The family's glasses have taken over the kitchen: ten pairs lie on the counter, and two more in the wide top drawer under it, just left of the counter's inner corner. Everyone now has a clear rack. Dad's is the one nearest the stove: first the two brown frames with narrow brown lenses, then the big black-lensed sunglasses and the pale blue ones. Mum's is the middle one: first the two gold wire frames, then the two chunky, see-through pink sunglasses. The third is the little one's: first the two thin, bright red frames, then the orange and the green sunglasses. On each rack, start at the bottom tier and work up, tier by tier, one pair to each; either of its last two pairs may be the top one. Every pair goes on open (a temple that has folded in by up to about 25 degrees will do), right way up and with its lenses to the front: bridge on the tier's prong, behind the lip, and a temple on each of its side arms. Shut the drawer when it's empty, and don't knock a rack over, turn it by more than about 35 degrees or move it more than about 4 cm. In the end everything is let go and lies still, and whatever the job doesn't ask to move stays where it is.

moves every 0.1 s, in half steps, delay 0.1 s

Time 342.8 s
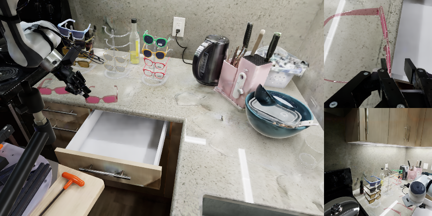C539 R422639439560580503504501400032e389484383

R505544508501502508500
R503540510501502508500
R499534510501502508500
R497530510499500508500
R495528508499500508500
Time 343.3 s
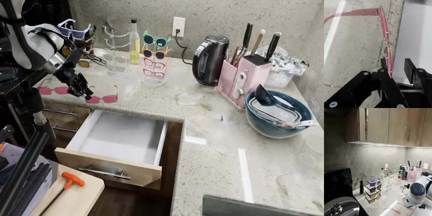C539 R424641439560580503504501400032e390485385

R495526508499500508468
R495526508499500508468
R498524506499500508471
R498518504500500506482
R500510502500500504491
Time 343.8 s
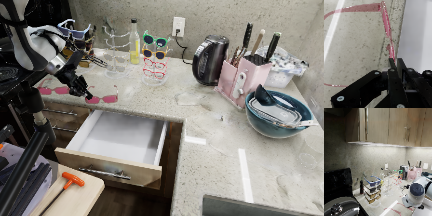C539 R423643440558581503503502400007e391487386

R498508500
R496508498
R496508498
R496508498
R496508498
R496506498
R496506496
R496506496
R496506496
R496506496
R496506496
R496506496
R496506496
R496506496
R496506496
R496488496
R496468496
R496438498
R494406500
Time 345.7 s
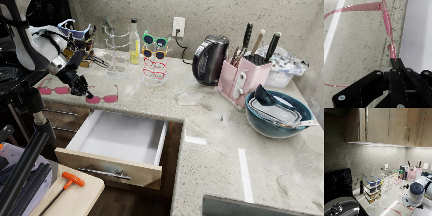C539 R424643440557582504504502400005e391486385

R493374513500506500496
R488354523502510500496
R482348545502518502496
R481352559502524502496
R482360575502530502496
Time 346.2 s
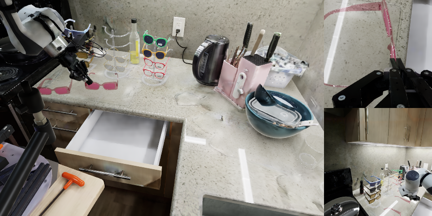C539 R423626449554584502498504400005e388479378

R481370587500534502496
R480384595500536502496
R480394599498534502496
R481424585498528502496
R480456569498520502496
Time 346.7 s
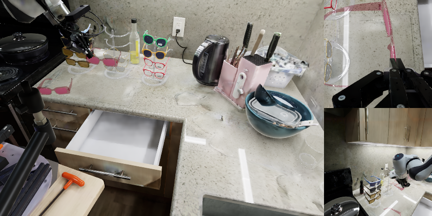C539 R422604468552585496479509403005e384477376

R482482551496514502496
R483494535494512502496
R482494523494510500496
R481492516494508500496
R481490512496508500496
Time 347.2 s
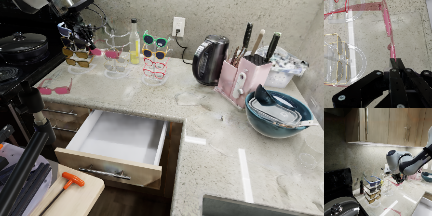C539 R423601479552586495473511404005e385481381

R481490509496508500496
R481490507496508498496
R481490507496508498496
R481490507496508498496
R482490501496508498496
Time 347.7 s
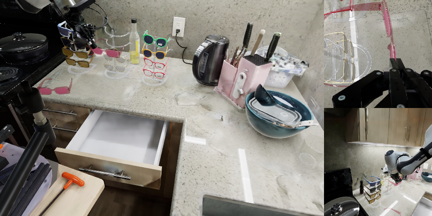C539 R423601483551586496473512405005e385483383

R482488495496506498496
R483488491494506498496
R483486489494506498496
R483486489494506498496
R483486487494506498496
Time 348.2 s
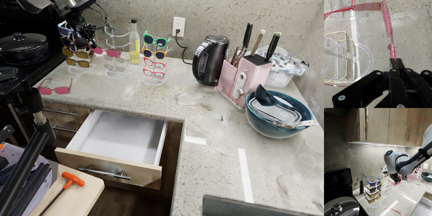C539 R423602484551586496472512405005e386484384

R483488489496506498496
R487490491
R495492492
R501494492
R504494494
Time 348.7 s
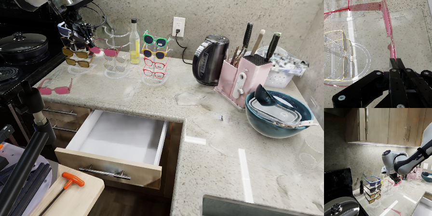C539 R420601483552585493470510405005e384484385

R504494494
R500496496
R498498496
R496500496
R496500496
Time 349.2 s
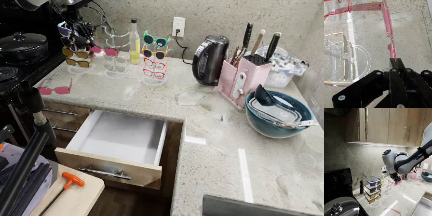C539 R421600483553585493469511405005e384483385

R496502496
R498502498
R498500498
hold
hold
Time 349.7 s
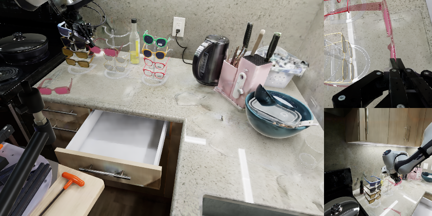C539 R421600482553585492470510405005e384483384

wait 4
R502502520
R507502539500502500496
R511502561
R516506580498504502496
R519512586492504501496
R521518588488502501496
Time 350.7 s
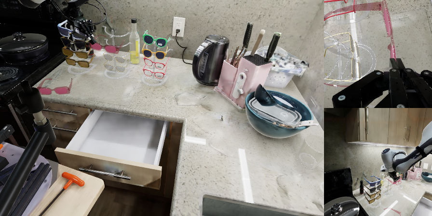C539 R421598488552585494469512406005e384485387

R521522586486502499496
R519524582488502499496
R520522574490502499496
R521520568492502499496
R521516562494502500496
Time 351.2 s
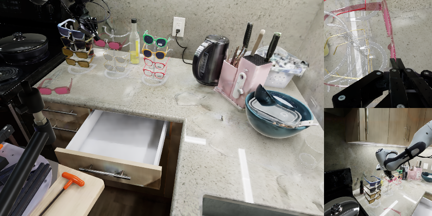C539 R423598500552585490468508405005e385495395

R522516556
R520514552498500498496
R518514548500500498496
R517514539504502498496
R515512533506502498496
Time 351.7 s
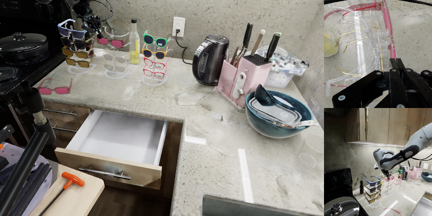C539 R425599508552585491469509405005e385502400

R516512525
R512514521
R511524519506502496496
R511534517508502495496
R511536515509502493496
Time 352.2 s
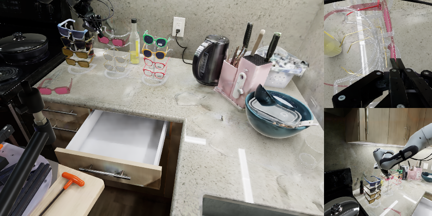C539 R425598509551585492468510406005e386503401

R511538511509502491496
R511536509511500491496
R513534509511500489496
R513526507509500489496
R514522505515500487496
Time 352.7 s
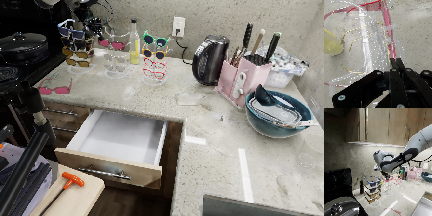C539 R425603510552585495467515407005e385503401

R514520505523500488496
R514516501519500489496
R512508495513500491496
R510502495507498493496
R510498497505498492496
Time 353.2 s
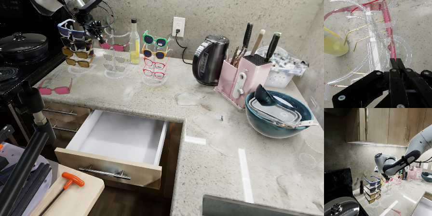C539 R425606511554584502467524409005e385502400

R512498499505498492496
R512500499505498492496
R510502499502498494496
R506502500
hold
